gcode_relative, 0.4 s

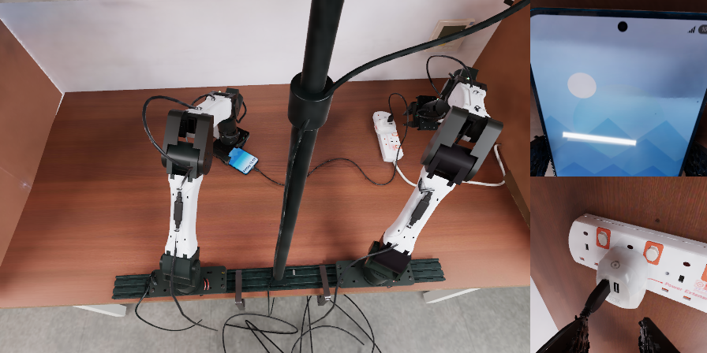R 461 -435 116, 46 26 -85, -88 1 -47, 27. L 423 139 13, -2 -1 -100, 81 -59 -1, 76. Camera -174 41 881, 50 -1 -87, -4 -100 -1

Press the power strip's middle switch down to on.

T1 G91 G1 X0.2 Y-0.3 Z0.7 A-0.1 B-0.1 C0.0 S27.7
T2 G91 G1 X0.0 Y0.0 Z0.0 A0.0 B0.0 C0.0 S63.2
